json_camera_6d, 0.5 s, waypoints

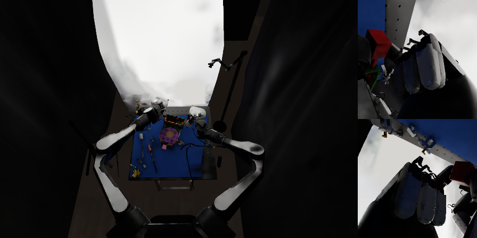R 50 19 1313, -81 10 58, -30 77 -56, 18, tips 47 96 65, 49 51 71, 27 75 4, 40 74 -11, 54 71 -26. L -115 -23 1343, 38 60 70, 28 -80 53, 19, tips 31 -97 70, 28 -54 73, 13 -73 13, 26 -76 -3, 41 -77 -15. Camera 1206, 0 -53 -85
{"right": {"position": [0.050, 0.019, 1.313], "rotation": [0.505, 0.628, 0.592, -0.305, 0.771, -0.559], "gripper": 0.018, "thumb": [0.047, 0.096, 0.065], "index": [0.049, 0.051, 0.071], "middle": [0.027, 0.075, 0.004], "ring": [0.040, 0.074, -0.011], "little": [0.054, 0.071, -0.026]}, "left": {"position": [-0.115, -0.023, 1.343], "rotation": [-0.880, 0.003, 0.475, 0.284, -0.798, 0.531], "gripper": 0.019, "thumb": [0.031, -0.097, 0.070], "index": [0.028, -0.054, 0.073], "middle": [0.013, -0.073, 0.013], "ring": [0.026, -0.076, -0.003], "little": [0.041, -0.077, -0.015]}}

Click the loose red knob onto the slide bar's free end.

{"right": {"position": [0.050, 0.018, 1.313], "rotation": [0.504, 0.631, 0.590, -0.309, 0.770, -0.558], "gripper": 0.035, "thumb": [0.047, 0.096, 0.065], "index": [0.049, 0.051, 0.071], "middle": [0.027, 0.075, 0.004], "ring": [0.040, 0.074, -0.011], "little": [0.054, 0.071, -0.026]}, "left": {"position": [-0.105, -0.021, 1.342], "rotation": [-0.870, 0.009, 0.493, 0.292, -0.796, 0.530], "gripper": 0.000, "thumb": [0.031, -0.097, 0.070], "index": [0.028, -0.053, 0.073], "middle": [0.013, -0.073, 0.013], "ring": [0.026, -0.076, -0.003], "little": [0.041, -0.077, -0.015]}}
